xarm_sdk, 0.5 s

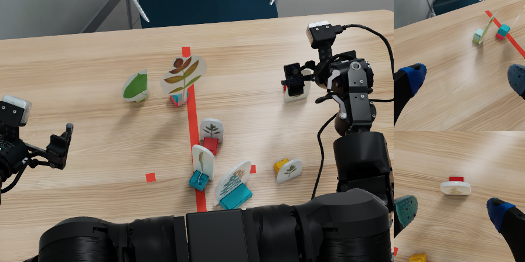R 434 -259 146, 59 10 -80, 15 -99 -1, 74. L 342 260 219, 78 -41 -47, -46 -89 0, 92. Camera -154 39 1120, 44 -5 -90, -11 -99 0
right.set_servo_cartesian([434.1, -259.1, 145.8, -179.5, -36.8, 8.4])
right.set_gripper_position(685)
left.set_servo_cartesian([342.2, 259.8, 219.2, -179.7, -61.9, -27.7])
left.set_gripper_position(850)

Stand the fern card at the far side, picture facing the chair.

right.set_servo_cartesian([453.5, -255.9, 102.5, -179.5, -36.7, 8.5])
right.set_gripper_position(678)
left.set_servo_cartesian([342.3, 260.0, 219.3, -179.7, -61.9, -27.8])
